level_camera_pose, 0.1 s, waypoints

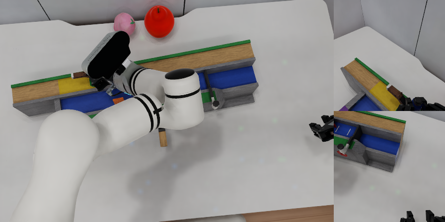R 346 760 168, -18 94 30, 85 0 52, 28. L -163 760 298, -58 71 40, 57 0 82, 17. Camera 932, 0 97 25, 100 0 0
R586690292482594530585500552028 L459690324442571540557500582017

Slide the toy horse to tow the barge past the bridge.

L456690324442571539556500583000
